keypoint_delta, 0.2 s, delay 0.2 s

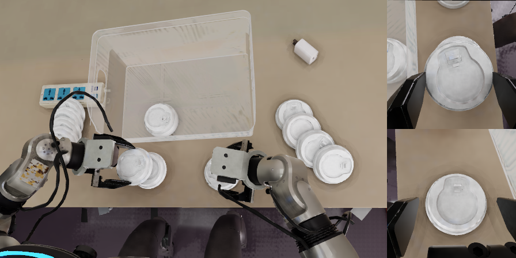R -78 663 95, -68 72 12, 17 0 98, 81. L -273 604 105, 59 81 -4, -7 0 -100, 70. Camera 705, -21 94 27, 98 22 0

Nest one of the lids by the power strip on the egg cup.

R486519482488500541538499535 L521527497498500503497502494
